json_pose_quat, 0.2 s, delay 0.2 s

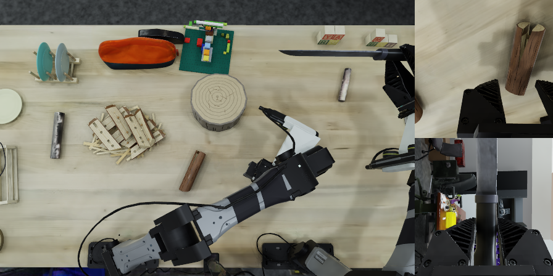R 432 -345 365, 86 50 -1, 1 -1 100, 29. L 203 -152 54, -3 3 -100, -48 -88 -1, 55. Camera 177 10 870, 19 0 -98, 1 -100 0
{"right": {"position": [0.432, -0.345, 0.365], "rotation": [0.347, 0.359, 0.613, 0.613], "gripper": 0.029}, "left": {"position": [0.203, -0.152, 0.054], "rotation": [0.010, -0.968, 0.249, 0.019], "gripper": 0.055}}

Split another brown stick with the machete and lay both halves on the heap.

{"right": {"gripper": 0.000}, "left": {"position": [0.207, -0.160, 0.060], "rotation": [0.003, -0.968, 0.250, 0.008], "gripper": 0.054}}
